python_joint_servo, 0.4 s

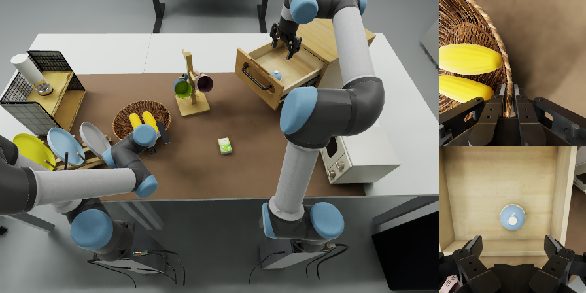R joints -185 -66 58 -81 -90 51, 668 -315 368, -1 0 -100, -83 -56 1, 83. L joints -232 -96 146 -147 -61 16, 408 276 94, 46 21 -87, -79 -35 -50, 9. Camera -193 -9 1022, 52 -3 -85, -4 -100 1
right.servo_j([-3.234, -1.156, 1.009, -1.418, -1.569, 0.888])
right.gripper.move(0.083)
left.servo_j([-4.049, -1.672, 2.542, -2.574, -1.060, 0.272])
left.gripper.move(0.009)

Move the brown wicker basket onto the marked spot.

left.servo_j([-4.329, -1.854, 2.647, -2.343, -1.000, -0.039])
left.gripper.move(0.000)
